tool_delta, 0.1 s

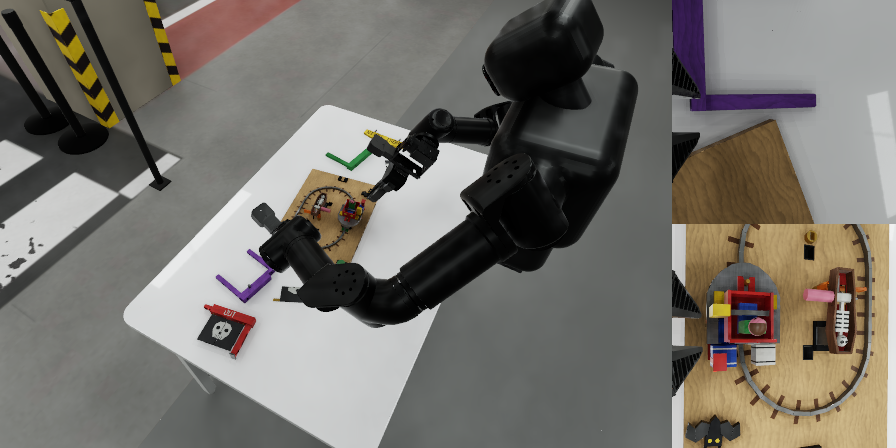R 115 946 881, -47 87 14, 34 3 94, 19. L -177 1008 687, -31 89 34, 69 -4 73, 22. Camera 1082, 0 78 63, 100 0 0

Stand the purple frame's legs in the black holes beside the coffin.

R500500500500500500499 L504496503504500499499
